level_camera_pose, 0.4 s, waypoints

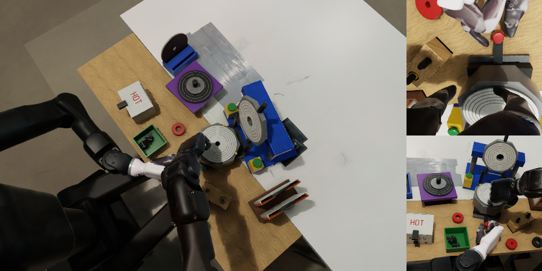R -23 814 159, 21 97 -12, -27 18 95, 43, tips -19 78 183, -19 136 191, -27 87 128, -44 92 126, -64 97 121. L -71 890 169, 73 26 63, 66 0 -75, 29, tips -2 102 164, -4 155 169, 13 111 115, 30 104 112, 46 110 111. Camera 917, -1 96 27, 100 1 0
R494704290521597488473518595043t500500500i500500500m500500500r500500500l500500500 L482722292573526563566500425029t500500500i500500500m500500500r500500500l500500500

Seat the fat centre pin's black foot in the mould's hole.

R501697278535594503465510593043t500501500 L477720288572526564566500425036
